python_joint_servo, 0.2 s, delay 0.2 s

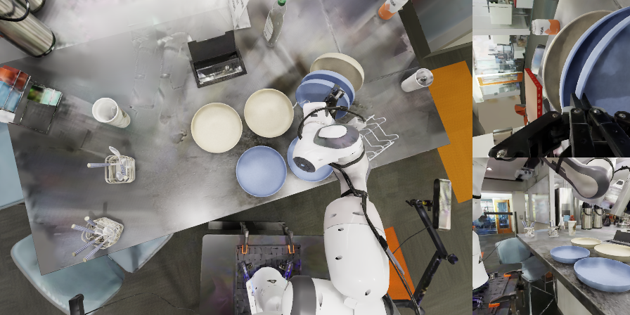R joints -2 22 -12 -102 -129 162 50, 772 -183 222, 81 -47 -35, -30 18 -94, 4. Camera 450 206 988, 10 -6 -99, 2 -100 6
arm.servo_j([-0.027, 0.388, -0.217, -1.780, -2.253, 2.831, 0.871])
arm.gripper.move(0.004)

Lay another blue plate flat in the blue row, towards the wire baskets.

arm.servo_j([-0.023, 0.333, -0.189, -1.832, -2.359, 2.726, 0.959])
arm.gripper.move(0.000)
